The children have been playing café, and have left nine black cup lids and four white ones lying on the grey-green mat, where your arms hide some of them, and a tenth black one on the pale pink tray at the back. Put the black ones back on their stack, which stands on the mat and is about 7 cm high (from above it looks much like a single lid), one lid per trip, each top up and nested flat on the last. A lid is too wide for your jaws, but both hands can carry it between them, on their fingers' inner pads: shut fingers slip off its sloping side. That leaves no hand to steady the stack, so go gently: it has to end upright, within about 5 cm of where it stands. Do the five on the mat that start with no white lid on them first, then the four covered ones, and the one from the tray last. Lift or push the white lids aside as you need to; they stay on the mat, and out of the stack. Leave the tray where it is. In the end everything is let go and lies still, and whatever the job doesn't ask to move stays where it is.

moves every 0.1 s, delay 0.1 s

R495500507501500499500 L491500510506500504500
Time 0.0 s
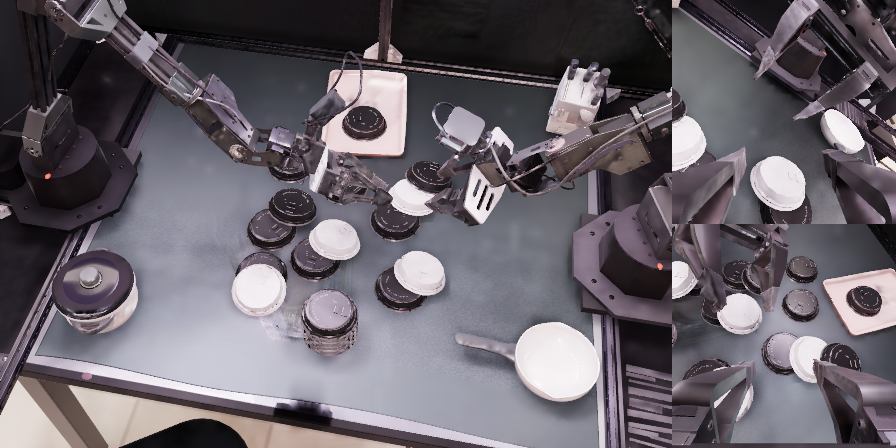C553 R538712430436568537460512409054 L522711428593533485494554584054

R490500513501499497500 L482500521512500508500
R481498523502499495500 L470495535521503514500
R474496530503499494500 L462492545526506518500
R472498532503499494500 L458496547522512521500
R472500531503499494500 L458500544515516522500
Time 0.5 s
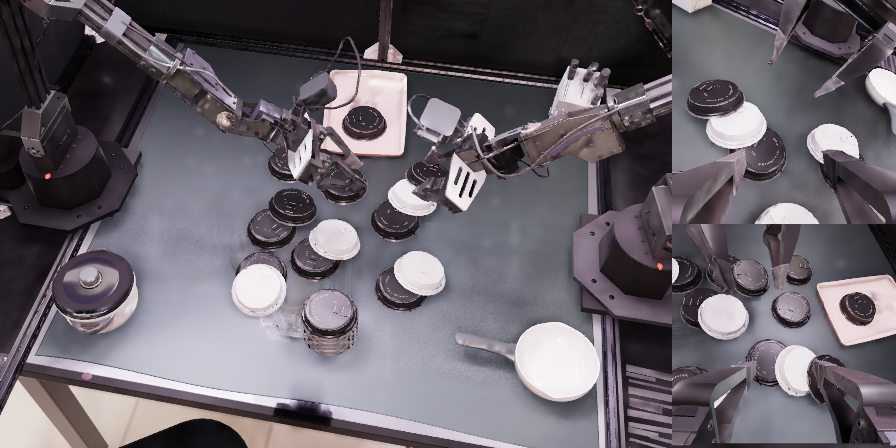C553 R531714440442572539464520409054 L509713442581559492493522597054

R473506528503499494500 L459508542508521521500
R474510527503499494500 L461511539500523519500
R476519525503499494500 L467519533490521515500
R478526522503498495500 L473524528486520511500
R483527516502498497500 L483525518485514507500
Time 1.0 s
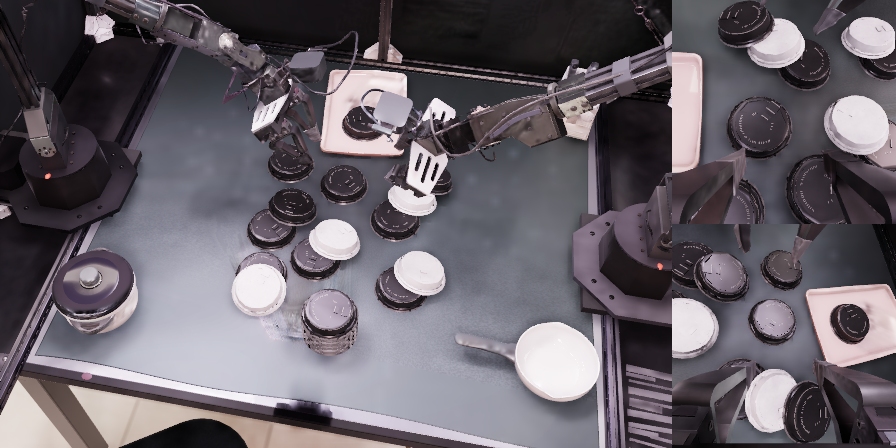C553 R522723452451577541470529409054 L491723460554579470523521595054

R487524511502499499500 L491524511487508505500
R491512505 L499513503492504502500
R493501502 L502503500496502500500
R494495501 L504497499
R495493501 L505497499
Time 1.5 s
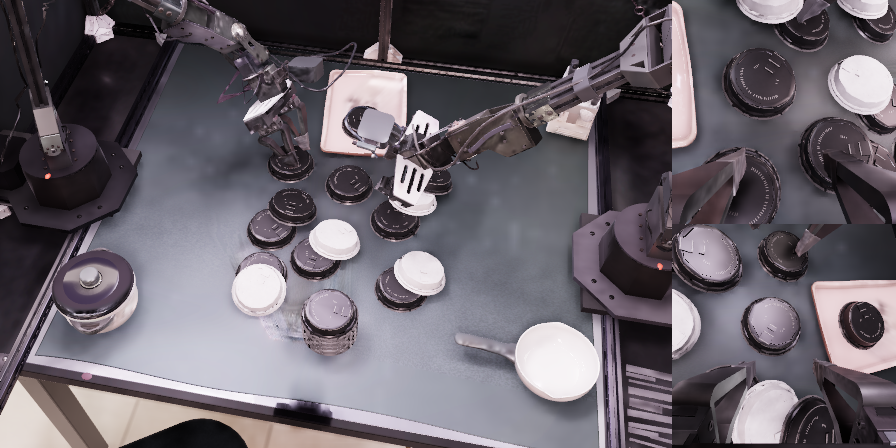C553 R520730455453577542471532410054 L488729463547577458527532591054

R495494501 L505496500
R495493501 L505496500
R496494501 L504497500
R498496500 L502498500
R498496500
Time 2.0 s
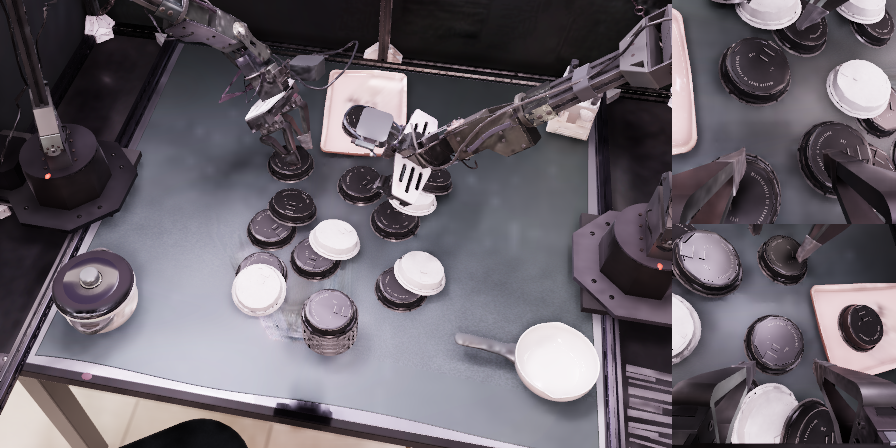C553 R520730455452577542471531410054 L489729463548577458528532590054

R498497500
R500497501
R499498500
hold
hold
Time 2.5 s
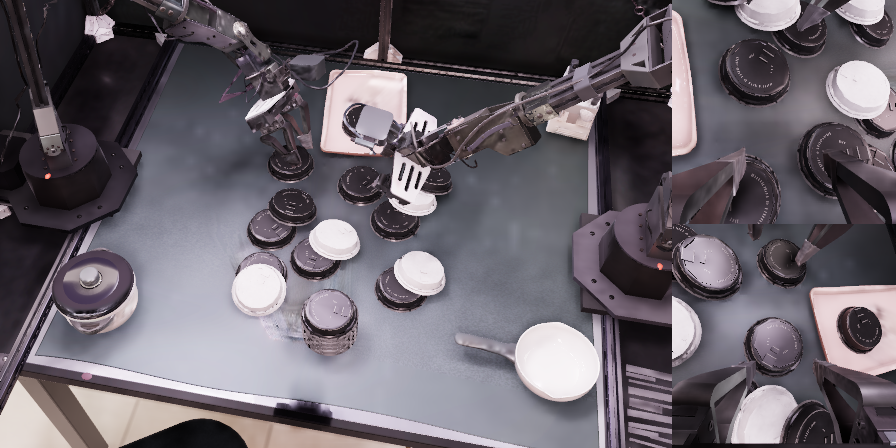C553 R519729455451576542471531410054 L489729463548577457528532590054

hold
R501506495499504499500 L507500503500505500500
R501511490499509498500 L514501507500510500500
R498516488500513497500 L526502506500515500500
R494518486501514497500 L534503503501517500500
R492520490501512497500 L535506499501515500500
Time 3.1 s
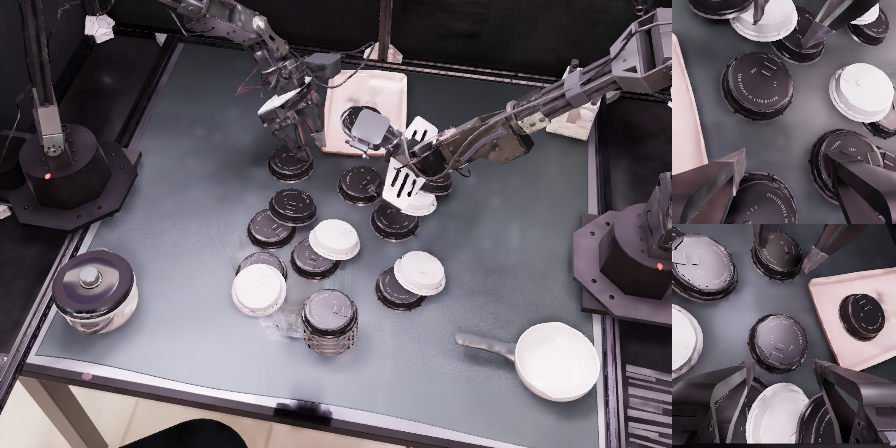C553 R518732452459577548457530415054 L497729465541577451541533585054

R490521493501511498500 L535508495500514500500
R491522497501507498500 L528508493500508499500
R492522498501502498500 L521507493500504499500
R498521499 L513504494
R503521499500499497500 L509502495
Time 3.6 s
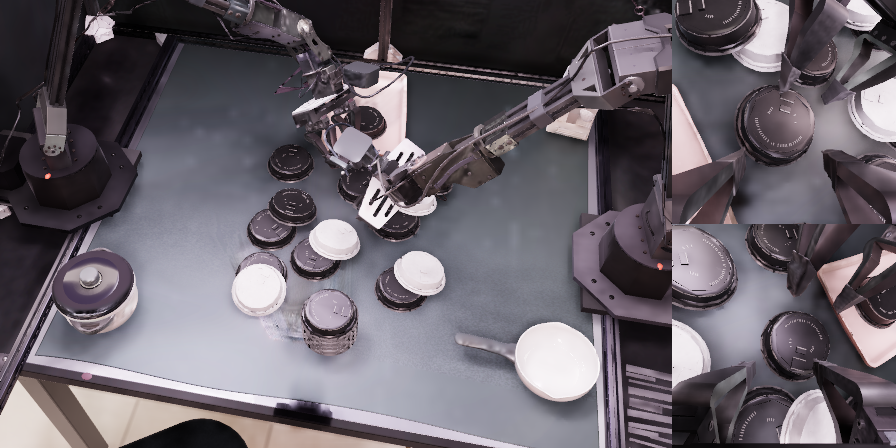C553 R514740451465578552448530420054 L508734465535577446550533580054

R505519499500499497500 L506499496
R507520499500500497500 L505498496
R508519498500500496500 L504497495
R510519498500499495500 L503497495
R511519498499500495500 L502497495
